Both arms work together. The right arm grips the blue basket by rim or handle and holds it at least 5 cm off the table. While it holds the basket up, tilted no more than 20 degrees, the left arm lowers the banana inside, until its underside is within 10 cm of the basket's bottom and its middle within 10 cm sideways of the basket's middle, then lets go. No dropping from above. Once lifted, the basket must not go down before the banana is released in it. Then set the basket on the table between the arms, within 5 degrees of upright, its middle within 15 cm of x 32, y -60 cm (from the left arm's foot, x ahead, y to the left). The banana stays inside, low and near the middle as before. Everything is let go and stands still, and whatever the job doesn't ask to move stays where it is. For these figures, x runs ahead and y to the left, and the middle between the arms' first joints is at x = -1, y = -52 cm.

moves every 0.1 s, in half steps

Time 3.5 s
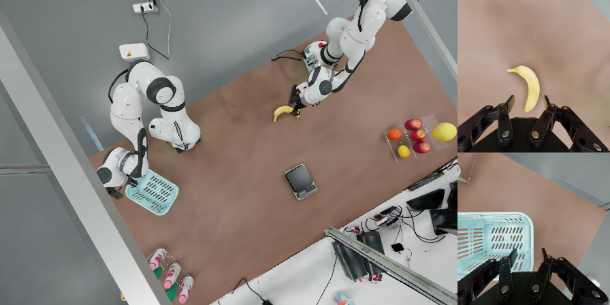C587 R361835230494599489413500549060e422721329 L601860341485599497524507597072e650713414

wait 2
R498514499 L497520503
R496528499 L493540506
R495542496 L492558505
R497538492 L492554503
R498532493 L496542500
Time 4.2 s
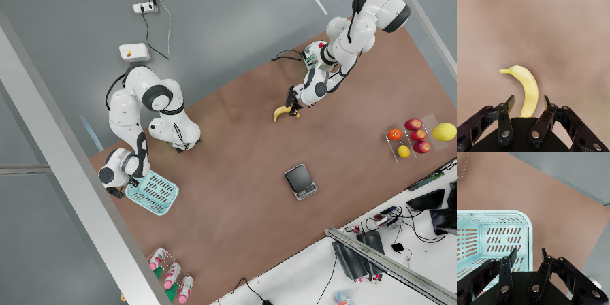C587 R360843229493599489413499549060e419718323 L600871342486599497524506597072e645715405

R498524495 L496532500
R499516497 L497518501
R499512497 L498516499
R501512498 L498516499
R499514497 L501518498
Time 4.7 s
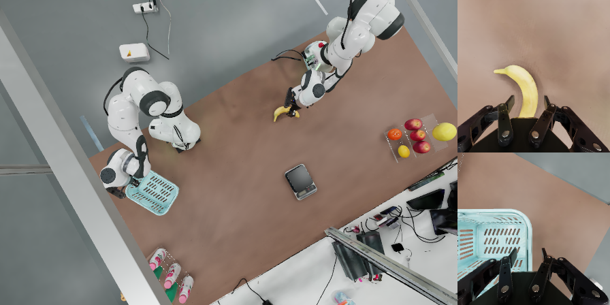C587 R360847229493599489413499549060e418717319 L599876343485599497524506597072e641717399

R500512496 L499516497
R500510496 L501512498
R501510498 L500514500
R501510498 L500512500
R501506496501500498460 L499508497499498502460
